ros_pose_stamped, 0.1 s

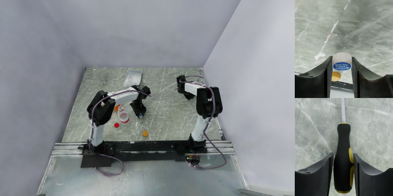R 389 -381 45, 23 -78 -58, -95 -32 6, 30. L 227 36 32, -6 3 -100, 47 -88 -5, 28. Camera -124 8 855, 52 -3 -85, -2 -100 2
right_pose: {position: {x: 0.3893, y: -0.3806, z: 0.0451}, orientation: {x: 0.730, y: -0.508, z: 0.355, w: 0.288}}
right_gripper: {position: 0.0301}
left_pose: {position: {x: 0.2272, y: 0.0357, z: 0.0321}, orientation: {x: -0.970, y: -0.241, z: 0.025, w: 0.019}}
left_gripper: {position: 0.0284}

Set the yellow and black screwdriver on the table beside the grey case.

right_pose: {position: {x: 0.4144, y: -0.3265, z: 0.0674}, orientation: {x: 0.775, y: -0.444, z: 0.389, w: 0.227}}
right_gripper: {position: 0.0132}
left_pose: {position: {x: 0.2156, y: 0.0289, z: 0.0232}, orientation: {x: -0.983, y: -0.185, z: 0.001, w: -0.004}}
left_gripper: {position: 0.0121}
